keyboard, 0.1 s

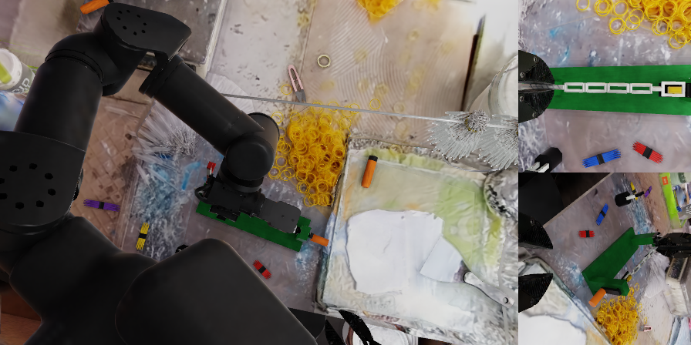R 163 1118 -136, -48 58 66, 81 0 59, 29. L -71 1105 116, -12 99 5, -37 0 -93, 6. Camera 1229, 0 99 16, 100 0 0

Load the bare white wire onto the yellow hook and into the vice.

L> x6
